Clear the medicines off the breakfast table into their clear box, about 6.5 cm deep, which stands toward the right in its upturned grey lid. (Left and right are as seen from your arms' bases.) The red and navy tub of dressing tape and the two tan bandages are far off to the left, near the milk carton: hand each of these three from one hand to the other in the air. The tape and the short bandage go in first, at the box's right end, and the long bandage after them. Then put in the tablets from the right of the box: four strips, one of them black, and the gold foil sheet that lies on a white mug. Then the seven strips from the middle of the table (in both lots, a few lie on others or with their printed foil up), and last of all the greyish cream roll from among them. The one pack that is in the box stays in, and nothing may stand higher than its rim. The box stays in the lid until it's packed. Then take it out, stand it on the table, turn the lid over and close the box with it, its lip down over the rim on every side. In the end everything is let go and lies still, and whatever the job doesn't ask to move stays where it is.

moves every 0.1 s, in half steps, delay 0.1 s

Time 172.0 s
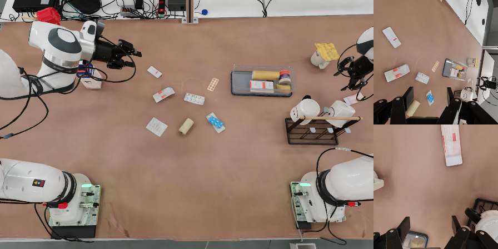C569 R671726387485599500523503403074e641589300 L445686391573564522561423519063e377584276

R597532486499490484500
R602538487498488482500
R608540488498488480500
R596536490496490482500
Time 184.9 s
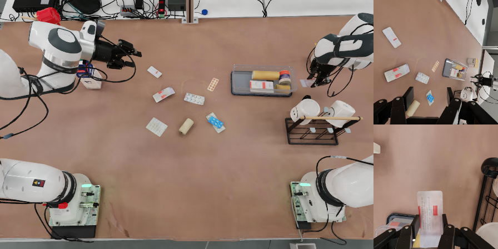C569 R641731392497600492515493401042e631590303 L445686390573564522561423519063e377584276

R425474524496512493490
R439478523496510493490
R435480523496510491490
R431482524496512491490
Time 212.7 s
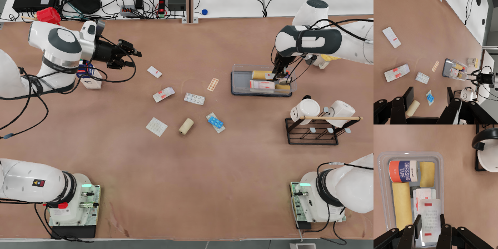C569 R596725396495599486496486401035e620593306 L445686391573564522561423519063e377584276

R494562530498500490490
R498574531500502492490
R501578533503502493490
R500576531503502495490
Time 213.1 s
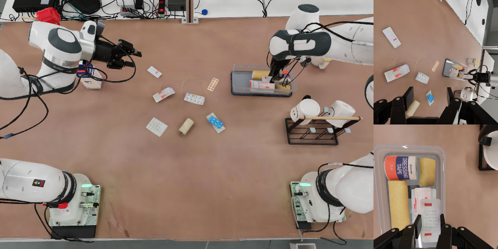C569 R595732396498599485498485401035e617596310 L445686391573564522561423519063e377584276

R498558529
R498550529
R497542527
R500540529
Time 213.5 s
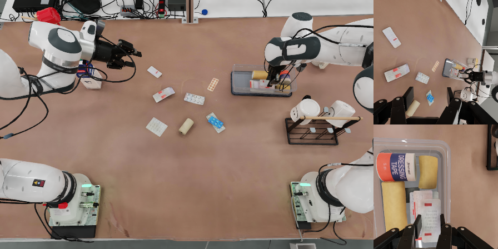C569 R595739396499599485497485401035e615598314 L445686391573564522561423519063e377584276

R499536527
R499534527
R499534525
R501534524
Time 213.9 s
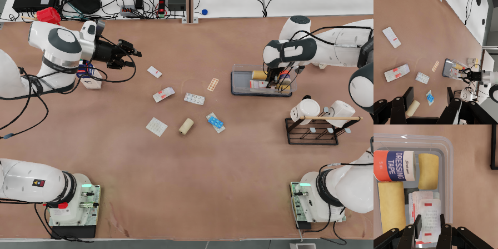C569 R595743396499599485497485401035e613600315 L445686391573564522561423519063e377584276

R501534522
R501534522
R501528522
R501524522
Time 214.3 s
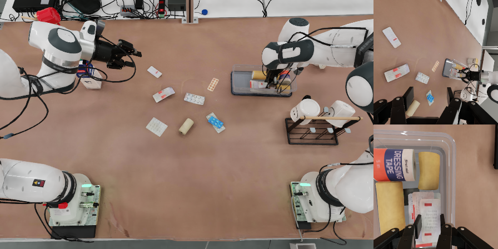C569 R595745396499599485497485401035e613601317 L445686391573564522561423519063e377584276

R501520522
R501518522
R500514520
R500510518
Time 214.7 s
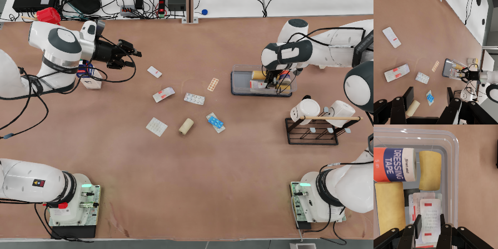C569 R595747397499599486497486401035e612602318 L445686391573564522561423519063e377584276

R500506512
R499502506
hold
R499496496
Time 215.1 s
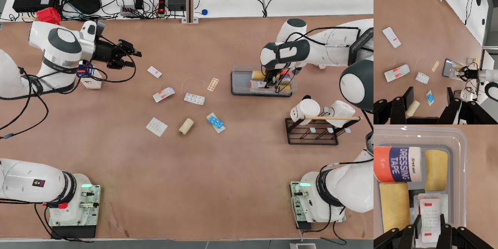C569 R595748399500599486496486401035e612604320 L445686391573564522561423519063e377584276

R499494496
R499496496
R501496496
R501496496
R501496496
R501496496
R501496496
R501496496
R501496496
R501496496
R501496496
R501498494
R501498494
R501500494
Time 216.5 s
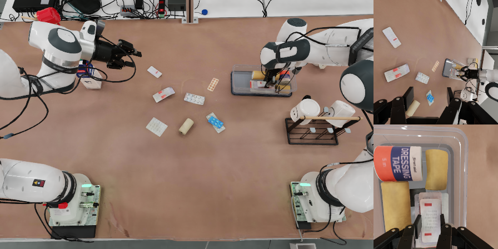C569 R595748400499599486497486401035e612603319 L445686391573564522561423519063e377584276

R501500496
hold
hold
hold
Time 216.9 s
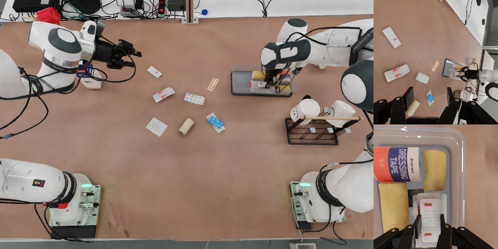C569 R595748399499599486496486401035e612603319 L445686391573564522561423519063e377584276

hold
R500500500500500500514
R500500500500500500509
R500500500500500500509
hold
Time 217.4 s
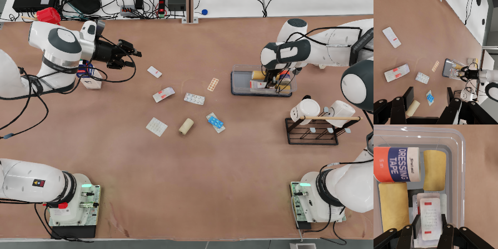C569 R595748399499599486496486401043e612603319 L445686391573564522561423519063e377584276

hold
hold
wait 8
R499460506
R500422510
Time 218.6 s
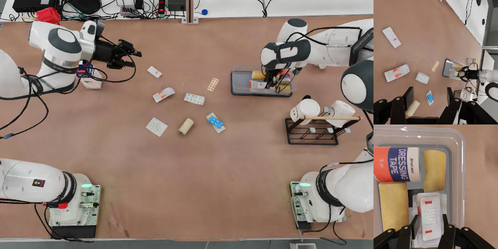C569 R595748399499599486496486401044e612603319 L445686391573564522561423519063e377584276

R519408512498488498500
R542408516497476496500
R568434523499460494500
R585462527498452492500
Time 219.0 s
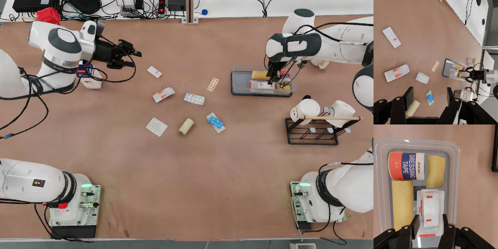C569 R596736400498599486503486401044e615599315 L445686391573564522561423519063e377584276

R596482529498448492500
R598492531498446490500
R599490533498446490500
R597488533498444490500
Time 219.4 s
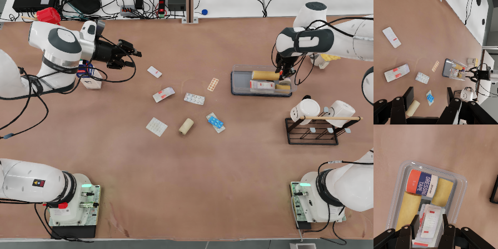C569 R608732402502599487529487405044e619597313 L445686391573564522561423519063e377584276

R595484536498444492500
R595482536498444492500
R595482536498444490500
R597480535498444490500
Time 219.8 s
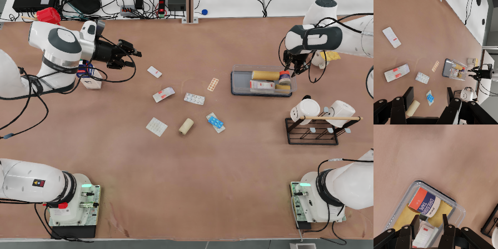C569 R620731406506599488554487417044e622597314 L445686391573564522561423519063e377584276

R595480534498444490500
R595480534498446492500
R597480535498446492500
R597480535498444492500
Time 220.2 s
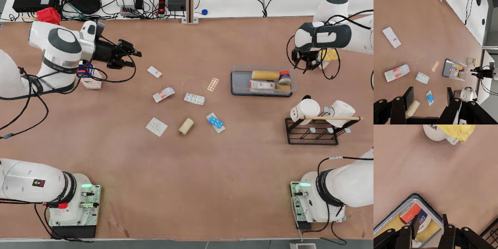C569 R633729409510599490575486436044e625597315 L445686391573564522561423519063e377584276

R597482537500444492500
R596482540500444492500
R596484540502444491500
R596484540502444489500
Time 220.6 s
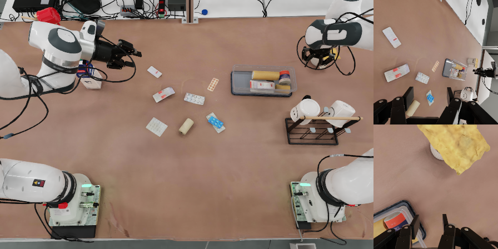C569 R644727411512599493589486457044e628597315 L445686391573564522561423519063e377584276

R596484540500444490500
R594482538500444492500
R588482539500448492500
R581486536500454492500
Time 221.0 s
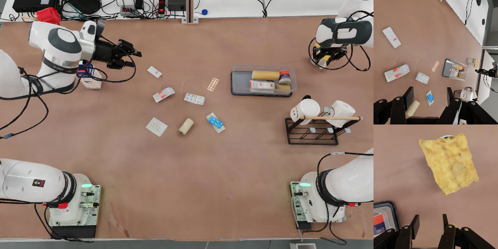C569 R656725415515599497597485483044e632597316 L445686391573564522561423519063e377584276

R568488533500460492500
R547494529500472492500
R539496529500478492500
R534496528500480492500
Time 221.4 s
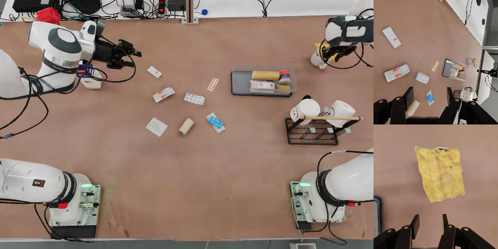C569 R666723417516599501599484505044e635597316 L445686391573564522561423519063e377584276

R536496527501480494500
R538498527501482494500
R538498525501484494500
R536498525501484494500
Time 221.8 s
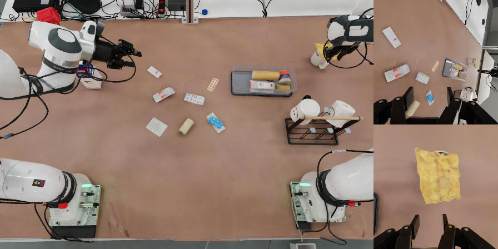C569 R669722418516599502598484513044e636597316 L445686391573564522561423519063e377584276

R534500526501484494500
R530500525501488494500
R525502523501492494500
R519502523499494494500
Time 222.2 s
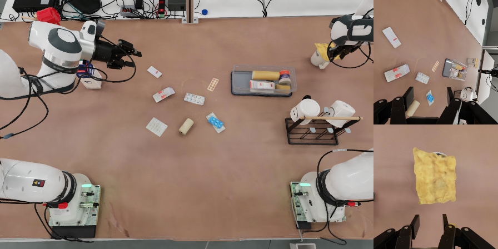C569 R672722419516599504597484519044e637597316 L445686391573564522561423519063e377584276

R517502521499496494500
R517504521499496494500
R516504519499498494500
R516506517499498494500
